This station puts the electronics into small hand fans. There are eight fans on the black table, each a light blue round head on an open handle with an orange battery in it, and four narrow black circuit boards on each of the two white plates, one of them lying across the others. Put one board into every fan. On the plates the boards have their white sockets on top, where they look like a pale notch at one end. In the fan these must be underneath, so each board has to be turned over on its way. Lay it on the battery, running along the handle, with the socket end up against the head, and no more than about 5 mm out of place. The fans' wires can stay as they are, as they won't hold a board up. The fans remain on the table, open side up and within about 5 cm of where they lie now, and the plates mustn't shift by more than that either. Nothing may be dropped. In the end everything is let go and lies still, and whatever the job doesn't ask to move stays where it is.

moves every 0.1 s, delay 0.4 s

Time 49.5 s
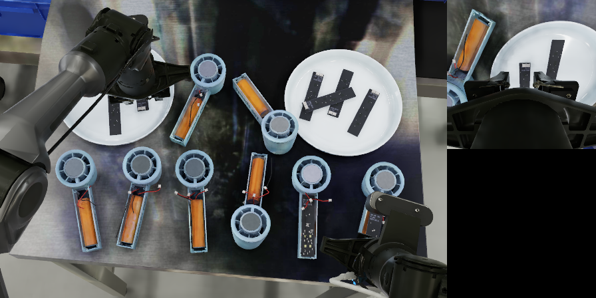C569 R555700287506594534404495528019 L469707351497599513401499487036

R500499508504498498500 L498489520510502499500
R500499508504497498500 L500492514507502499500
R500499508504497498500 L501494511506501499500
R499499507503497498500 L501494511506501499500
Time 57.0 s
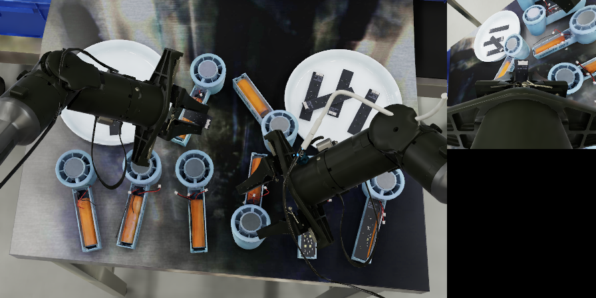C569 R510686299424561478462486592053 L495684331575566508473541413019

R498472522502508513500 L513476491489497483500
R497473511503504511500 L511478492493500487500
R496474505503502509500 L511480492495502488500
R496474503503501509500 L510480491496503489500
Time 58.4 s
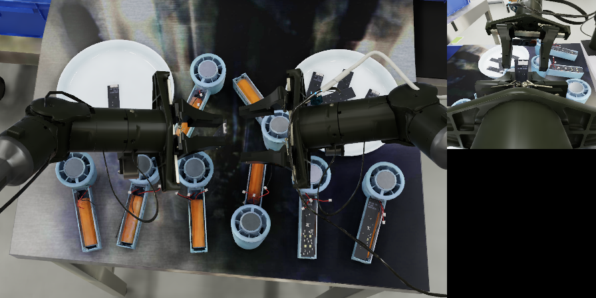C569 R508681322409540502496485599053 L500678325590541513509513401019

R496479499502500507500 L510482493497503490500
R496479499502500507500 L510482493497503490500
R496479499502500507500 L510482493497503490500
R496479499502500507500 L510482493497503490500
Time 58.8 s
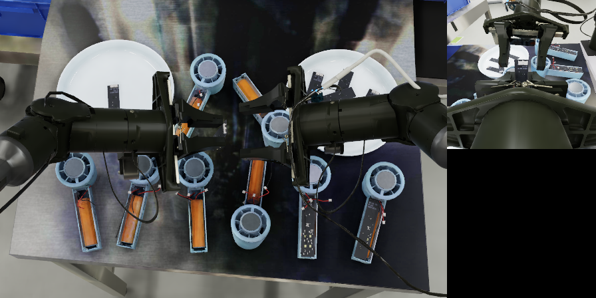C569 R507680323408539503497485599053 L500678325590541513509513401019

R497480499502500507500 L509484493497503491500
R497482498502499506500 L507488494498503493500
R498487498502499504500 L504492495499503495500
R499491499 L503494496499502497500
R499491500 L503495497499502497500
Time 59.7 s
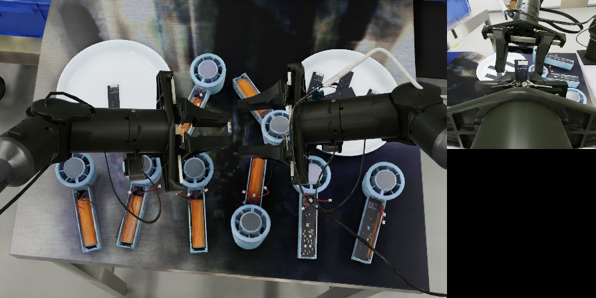C569 R507677323406535504498484599053 L502674323593535512509510401019

R491506495495496499500 L502496497499502498500
R487511494494495498500 L502496497499502498500
R485510495495495499500 L502496497499502498500
R486507497497496500500 L502496497499502498500
R490504498499498501495 L502496498499502498500
R493501499500499501495 L502496497499502498500
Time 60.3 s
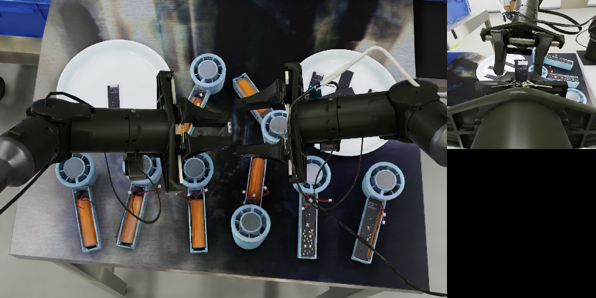C569 R505678323407536502497486599053 L502674323593535512509510401019

R495499500500500501493 L502497498
R496498501500500501493 L502497498
R497498501500500501493 L502497498
R497498501500500501493 L502497499
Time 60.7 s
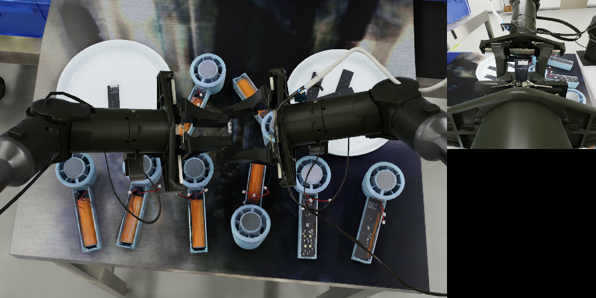C569 R502681322407537497493489599050 L503674323593535511508510401019

R497498500500500501493 L502497499
R497498500500500501493 L502497498
R497498501500500501493 L502497498
R498497501500500501493 L502497498
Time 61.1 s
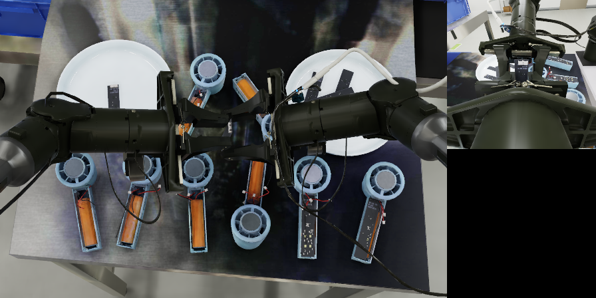C569 R501681322407537497492489599042 L503674323593535511508510401019

R498497501500500501493 L502497499
R498497501500500501493 L502497498
R498498500500500501493 L502498499
R498498501500500501493 L502498499
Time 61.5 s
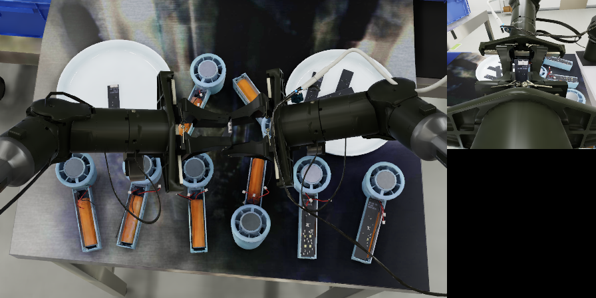C569 R501681322407537497492489599030 L503674323593535511508510401019

R498498501500500501493 L502498498
R498498501500501501493 L502498497
R498497501500501501495 L502498497
R499498501500500501495 L502498497
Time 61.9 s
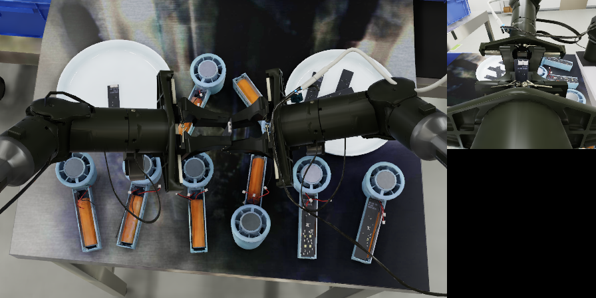C569 R501681322407537496492489599021 L503674323593535511508510401019

R499498501500500501507 L502498497
R498498501 L502498497
R498498501 L502498497
R499497501 L502498498
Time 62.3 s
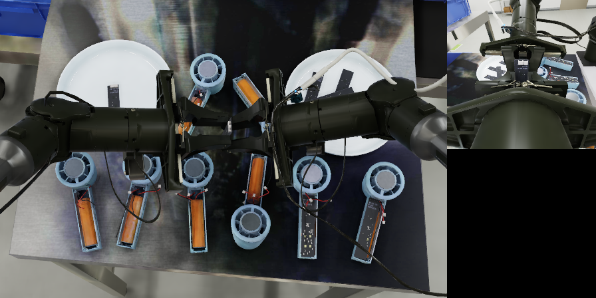C569 R501681322407537496492489599019 L502674323593535512508510401019

R498498501 L502499498
R498498501 L502499498
R499498501 L502499498
R498498501 L502499498
R498497501 L502498498
R498498501 L502498498
R498498501 L502499498
R498497501 L501499498
R498497501 L501499497
R498498501 L501499498
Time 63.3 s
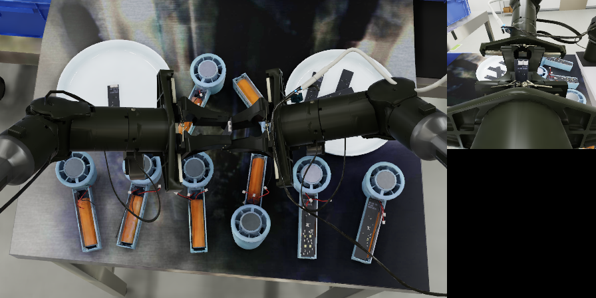C569 R501681322407537496492489599019 L503674324593534511508510401019

R498498501 L501499498
R498498501 L502499497499501499518
R498498501 L502499498499501499518
R498498501 L501499499500500500510
R498497500 L498502504
R499497500 L497503505
R499498500 L498503504
R499498500 L498503504
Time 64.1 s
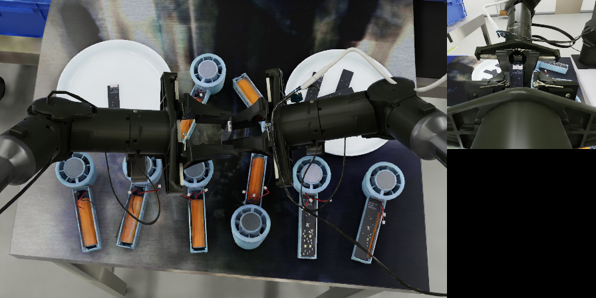C569 R501681322407537496492489599019 L504673322594532508506508401036

R500498500 L497503505
R500498500 L497503504
R500497500 L497503504
R504497500503500499500 L493504503503499503500
R507496500506499497500 L489505502505500506500
R506499500515494492500 L483513501512504514500
R504501499524489487500 L479521500518508522500
R500507505534483482500 L474530504526513531500
R497512509541479478500 L470537509533515537500
R500514519546478476500 L462532526539516539500
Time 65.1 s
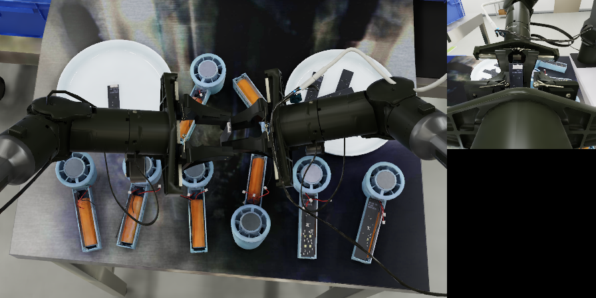C569 R501681322408538496490487599019 L503673321594534506503510401036

R504515529549480475500 L456524540543515540500
R511514545551483474500 L447512558545514540500
R515510557554485473500 L441504570545514540500
R518502566555486473500 L439505570542516541500
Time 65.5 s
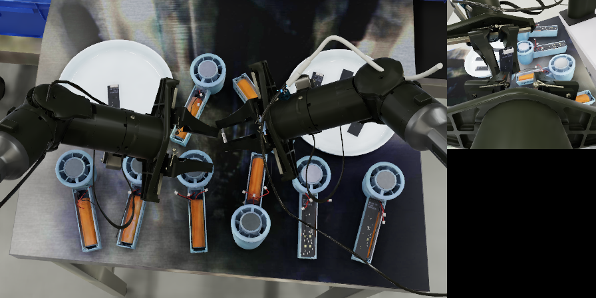C569 R501683324417556494466458584019 L496681319580560501478531408036

R519493572557486473500 L439511566538519542500
R516489569555483473500 L442527552530524543500
R513487565553480472500 L446538542524529544500
R508493555548476470500 L454538535520531540500
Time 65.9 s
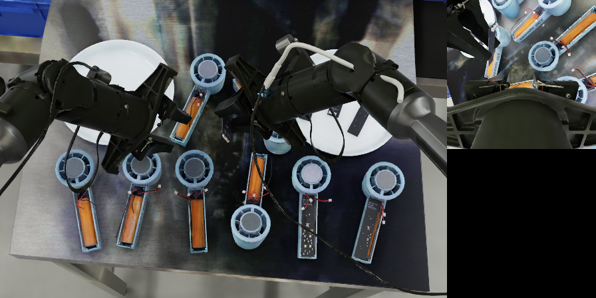C569 R503687335435575509435438544019 L483685329552584513441547434036

R505497547545472468500 L463532533518533535500
R502501538538471469500 L475521529515527525500
R499502532534471471500 L484512526513522518500
R498496528527477479500 L492503524513515509500
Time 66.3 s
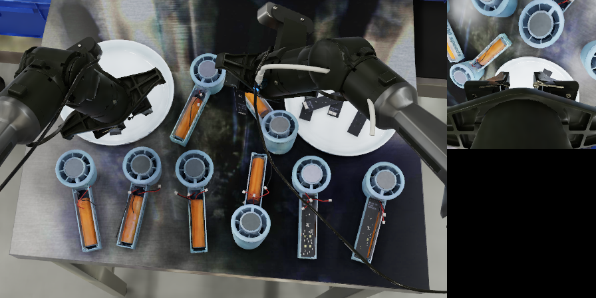C569 R507688349451582530415448502019 L467695337521596519413527459036

R497490525523483486500 L496498523513511505500
R496482523519490494500 L499496522513509502500
R495477521517494499500 L500496522512508501500
R495475520516496502500 L500495522512507501500
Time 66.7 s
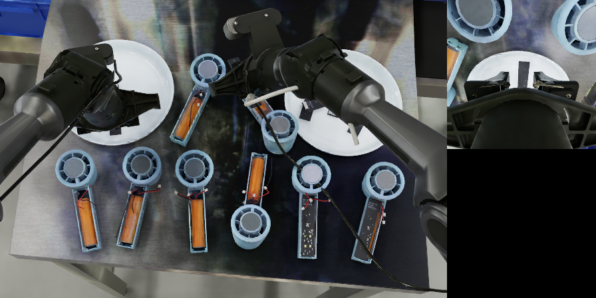C569 R509696356468586539409484461019 L458706339496598520401500484036

R495475520515496502500 L500495522512507501500
R494475520515496502500 L500495522512507501500
R494475520515497503500 L500495522512507501500
R495475520515497503500 L500495522512507501500
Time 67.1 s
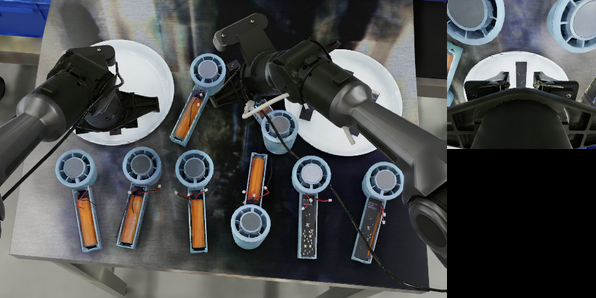C569 R509700357474588540414498449019 L457706339494598520401496488036

R495475520515497503500 L500495522512507501500
R495475520515497503500 L500495522512507500500
R495475520515497503500 L501495520511506500500
R495475520515497503500 L502496517509505499500
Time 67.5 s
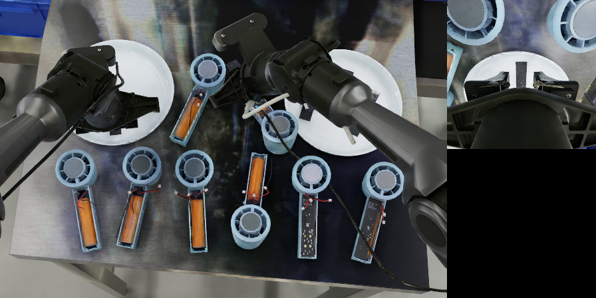C569 R509700357474588540414499448019 L457706339494598520401496488036

R495477518514498503500 L502495516508504499500
R495480514511498503500 L502495515508503499500
R495485510508499503500 L503495515508503499500
R496488508506500503500 L502495515508503499500
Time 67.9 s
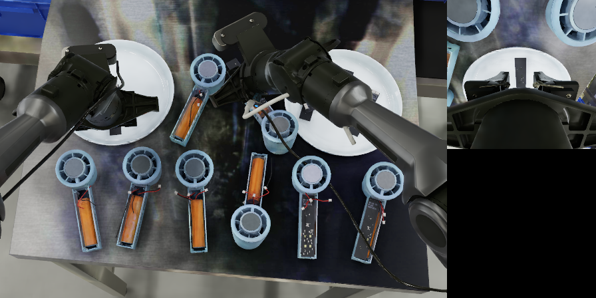C569 R509700357474587541415499448019 L457706341493597523401495491036

R496489507505500503500 L502496515508503498500
R495489507505500503500 L503496515508503498500
R495489507505500503500 L503495515508503498500
R495489507505500503500 L503495515508503498500
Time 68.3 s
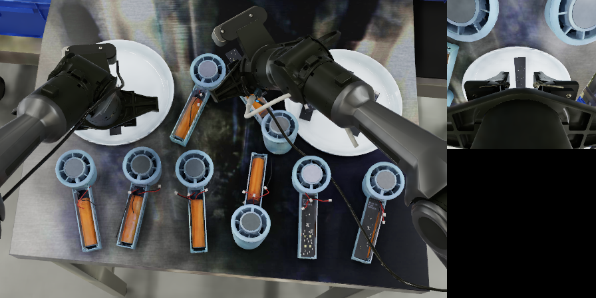C569 R509697360473584547416503446019 L456706341493597524401495491036

R495489507505500503500 L503495515508503498500
R495489507505500503500 L503495515508503498500
R496490507505500503500 L503495515508503498500
R497492505504500502500 L503495515508503498500
R498495503 L503496513507503499500
R499497501 L502496510505502499500
R499497501 L501497506503501499500
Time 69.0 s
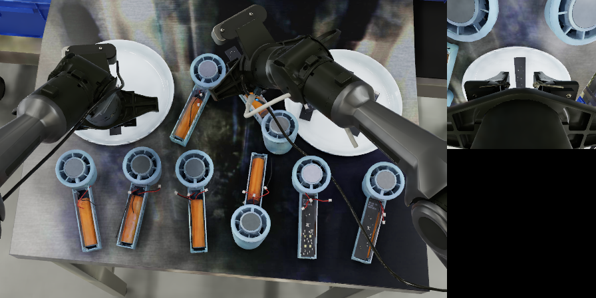C569 R508696361473583548416503446019 L457706341493597524400495492036

R499497501 L501497505
R499498501 L501497504
R499497502 L501497504
R499498501 L502498504
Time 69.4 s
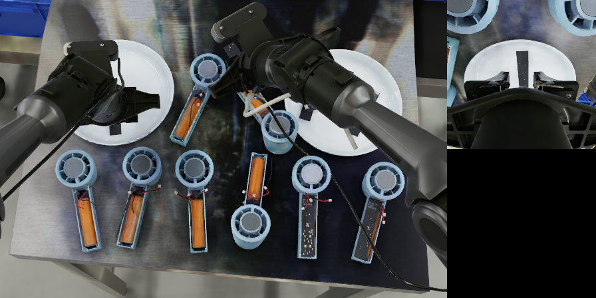C569 R508695361472582550416504446019 L457706344495596528400496494036

R499498501 L502498504
R499498501 L502497504
R499498501 L501497504
R499498501 L502497504
R499498501 L502498504
L502497504
L502497504
L502497504
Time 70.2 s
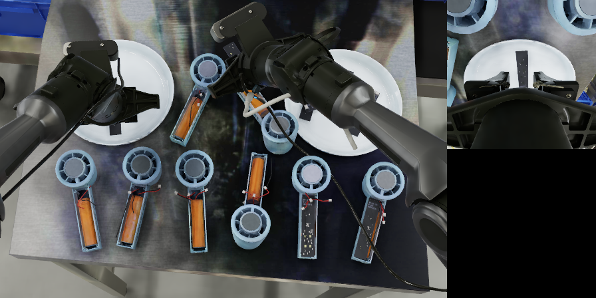C569 R508695361472582550416504447019 L457706344494596528400496494036

L502497504
L502497504
L501498504
L501498503
L500498502
L500498502
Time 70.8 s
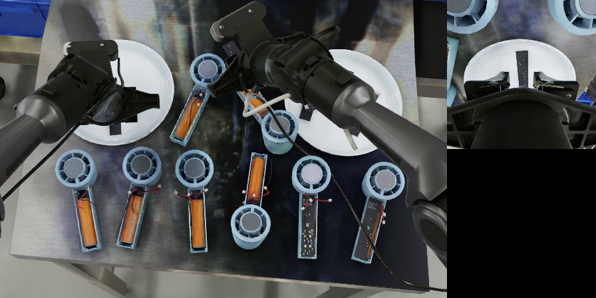C569 R508694362472581551416504446019 L457706344495596529400496494036

L500498501
L500498501
L501499501
L501499501
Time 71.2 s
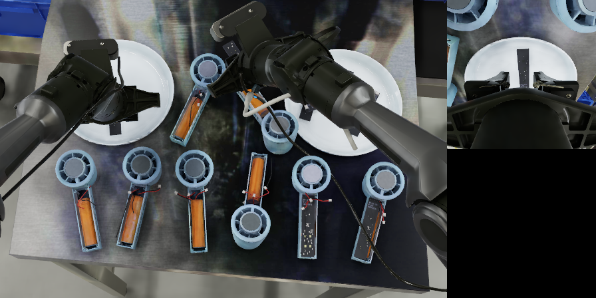C569 R508694362472581551416504446019 L457706344495595530400497494036

L500498501
L500499501
R502504497498500500490 L501503500500498499500
R503509495497500500490 L501507498499496498500
R507516490495500499490 L500514495497495498500
R511523486492501498490 L499520493495494498500
R512525484491501497490 L498522494496496499500
R512524483492501498490 L498520496497497500500
R512521485493502498490 L499515498
R512518487495502498490 L499512499
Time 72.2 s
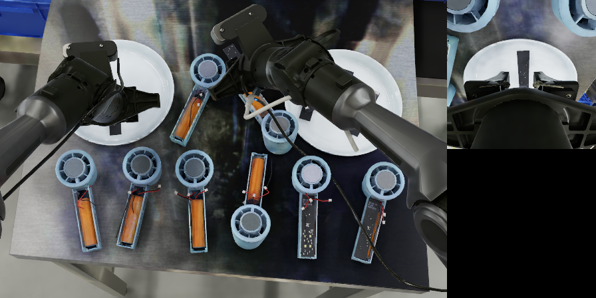C569 R508696360472582549416503446019 L457708344495596529400497492036

R510514491497502499490 L499508499
R508512493497502499490 L499506499
R507512495 L499505499500500500464
R506512496 L499506499499500500464
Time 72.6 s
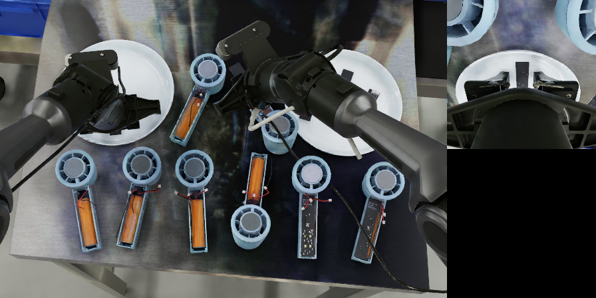C569 R510701356473586544416502446019 L457713343495596526401498489036

R506512496498501498514 L499506498499499500480
R506512496498501498511 L499506498499499500483
R506512496497500498506 L499506498499499500483
R506512497497500498500 L499506498499499500483
